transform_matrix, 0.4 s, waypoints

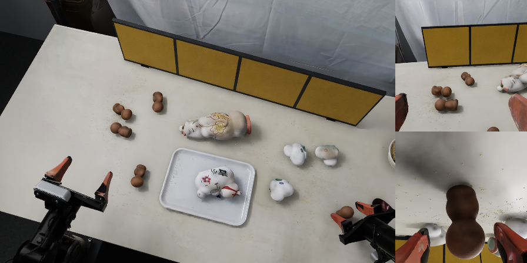R 290 -396 54, 52 45 -72, -66 76 0, 68. L 184 282 201, 99 -8 -13, -9 -99 -5, 100. Camera -8 -48 985, 42 11 -90, 26 -97 0
right matrix: -0.547 -0.655 0.521 0.290 -0.474 0.756 0.452 -0.396 -0.690 0.000 -0.724 0.054; gripper: 0.068
left matrix: 0.122 -0.088 0.989 0.184 -0.064 -0.995 -0.080 0.282 0.990 -0.053 -0.127 0.201; gripper: 0.100

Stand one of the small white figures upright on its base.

right matrix: -0.555 -0.644 0.527 0.292 -0.457 0.765 0.454 -0.397 -0.695 0.011 -0.718 0.099; gripper: 0.069
